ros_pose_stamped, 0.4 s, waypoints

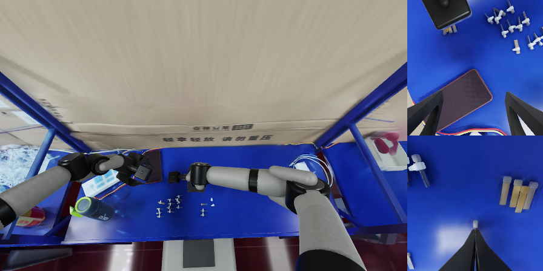R 354 5 17, 0 11 -99, 100 -4 0, 0. L 371 188 125, -4 -46 -88, -89 41 -18, 65. Camera 139 -16 800, 51 -3 -86, -3 -100 1
right_pose: {position: {x: 0.3544, y: 0.0046, z: 0.0166}, orientation: {x: -0.720, y: -0.692, z: -0.039, w: 0.037}}
right_gripper: {position: 0.0001}
left_pose: {position: {x: 0.3705, y: 0.1885, z: 0.1251}, orientation: {x: 0.506, y: -0.829, z: 0.194, w: 0.141}}
left_gripper: {position: 0.0653}

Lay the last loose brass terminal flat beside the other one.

right_pose: {position: {x: 0.3560, y: 0.0011, z: 0.0415}, orientation: {x: -0.723, y: -0.689, z: -0.035, w: 0.034}}
right_gripper: {position: 0.0000}
left_pose: {position: {x: 0.3705, y: 0.1886, z: 0.1248}, orientation: {x: 0.507, y: -0.828, z: 0.194, w: 0.140}}
left_gripper: {position: 0.0666}
